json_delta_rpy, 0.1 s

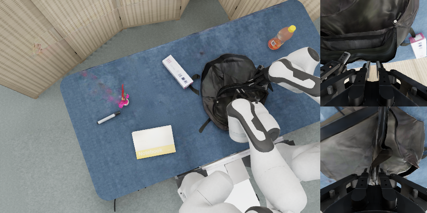R 412 -186 147, 2 43 -90, -96 26 10, 12. L 376 -86 207, 66 -12 -74, 24 97 6, 14. Camera 248 360 1383, 15 -5 -99, -31 -95 0

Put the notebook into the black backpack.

{"right": {"position": {"x": 2.8, "y": -0.5, "z": -1.8}, "rotation": {"roll": 0.1, "pitch": 1.8, "yaw": -0.1}, "grip": 0.00}, "left": {"position": {"x": 4.4, "y": 22.4, "z": 3.2}, "rotation": {"roll": 1.7, "pitch": 2.6, "yaw": 5.4}, "grip": 0.65}}
